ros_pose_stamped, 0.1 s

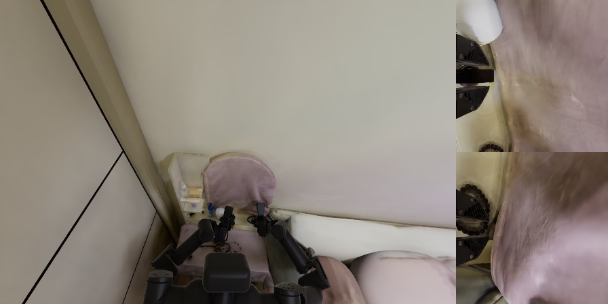R 514 -199 118, 57 3 -82, 7 -100 1, 21. L 505 -14 139, 72 -18 -67, -24 -97 0, 29. Camera -56 3 1339, 69 3 -72, 8 -100 4
right_pose: {position: {x: 0.5143, y: -0.1991, z: 0.1182}, orientation: {x: -0.953, y: -0.036, z: -0.301, w: 0.007}}
right_gripper: {position: 0.0212}
left_pose: {position: {x: 0.5055, y: -0.0135, z: 0.1388}, orientation: {x: 0.907, y: -0.112, z: 0.403, w: 0.050}}
left_gripper: {position: 0.0292}

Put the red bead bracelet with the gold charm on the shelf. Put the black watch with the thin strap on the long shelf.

right_pose: {position: {x: 0.5145, y: -0.1989, z: 0.1184}, orientation: {x: -0.953, y: -0.036, z: -0.302, w: 0.008}}
right_gripper: {position: 0.0223}
left_pose: {position: {x: 0.5043, y: -0.0138, z: 0.1408}, orientation: {x: 0.907, y: -0.112, z: 0.403, w: 0.050}}
left_gripper: {position: 0.0305}
